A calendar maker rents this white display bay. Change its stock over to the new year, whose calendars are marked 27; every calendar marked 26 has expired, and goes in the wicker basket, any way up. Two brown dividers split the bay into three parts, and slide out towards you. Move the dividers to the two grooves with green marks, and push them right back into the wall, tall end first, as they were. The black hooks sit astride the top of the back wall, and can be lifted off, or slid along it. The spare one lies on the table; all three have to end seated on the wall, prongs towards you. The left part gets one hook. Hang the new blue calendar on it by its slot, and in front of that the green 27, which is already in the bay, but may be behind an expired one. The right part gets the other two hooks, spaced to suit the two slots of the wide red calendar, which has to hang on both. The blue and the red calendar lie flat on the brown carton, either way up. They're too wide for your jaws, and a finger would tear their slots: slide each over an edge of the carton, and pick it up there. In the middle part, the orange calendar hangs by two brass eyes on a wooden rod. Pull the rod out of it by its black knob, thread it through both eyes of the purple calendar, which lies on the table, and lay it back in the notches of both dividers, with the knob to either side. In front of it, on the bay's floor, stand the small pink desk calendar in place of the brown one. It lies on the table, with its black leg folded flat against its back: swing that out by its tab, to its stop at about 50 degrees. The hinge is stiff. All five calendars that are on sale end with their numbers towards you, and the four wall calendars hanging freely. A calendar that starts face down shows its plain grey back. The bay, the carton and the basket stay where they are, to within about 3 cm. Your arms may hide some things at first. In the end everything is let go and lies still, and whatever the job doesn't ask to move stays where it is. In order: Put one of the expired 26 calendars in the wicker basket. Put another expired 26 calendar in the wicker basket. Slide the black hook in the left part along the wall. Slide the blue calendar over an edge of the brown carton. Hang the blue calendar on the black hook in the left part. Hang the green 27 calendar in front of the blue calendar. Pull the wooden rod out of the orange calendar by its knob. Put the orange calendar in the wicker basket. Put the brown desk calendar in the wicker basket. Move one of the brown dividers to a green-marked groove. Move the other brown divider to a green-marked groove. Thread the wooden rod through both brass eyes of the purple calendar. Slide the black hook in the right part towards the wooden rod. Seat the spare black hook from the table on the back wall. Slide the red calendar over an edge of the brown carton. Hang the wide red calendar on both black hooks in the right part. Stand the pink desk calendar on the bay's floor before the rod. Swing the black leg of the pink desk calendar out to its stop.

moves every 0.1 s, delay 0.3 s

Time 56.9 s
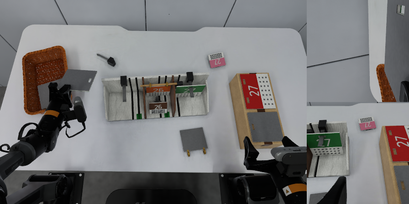C568 R578648282500548588600502499100 L425671335503539592499592461004

L466512503495490500496
L459514504494489500496
L470511503495492500496
L472516503494493499496
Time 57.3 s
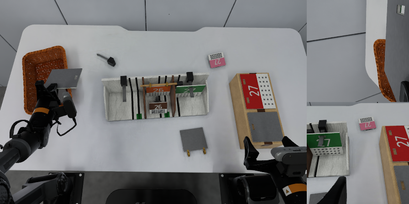C568 R578648282500548588600502499100 L414672336491542590503591458004

L469522504492492498496
L464526505491491498496
L475520503494494498496
L479524502494496498496
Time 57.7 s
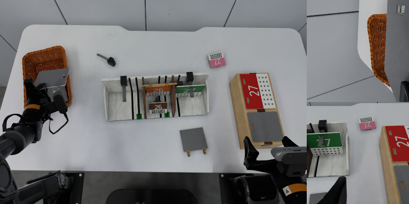C568 R578648282500548588600502499100 L402676338483547586508588453004

L482528502495497498496
L483527503496497498496
L488523503
L493520502
